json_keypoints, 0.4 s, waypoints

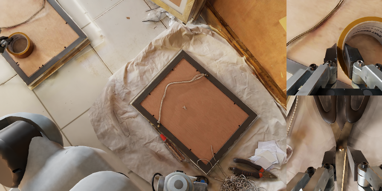R 162 -117 13, 6 -8 -99, -82 -57 0, 18. L 107 753 63, 56 18 -81, 31 -95 1, 12. Camera 137 47 1329, 13 13 -98, 69 -72 0
{"right": {"points": [154.2, -106.6, 132.0, 177.6, -105.8, 12.8, 146.4, -127.6, 12.6]}, "left": {"points": [39.9, 731.6, 160.3, 111.5, 737.6, 62.9, 101.8, 767.7, 62.7]}}

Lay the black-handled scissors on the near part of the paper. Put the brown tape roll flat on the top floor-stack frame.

{"right": {"points": [153.2, -106.8, 130.8, 183.5, -101.1, 11.6, 138.4, -132.6, 11.4]}, "left": {"points": [40.3, 731.6, 159.2, 117.9, 718.9, 61.8, 96.1, 786.7, 61.6]}}
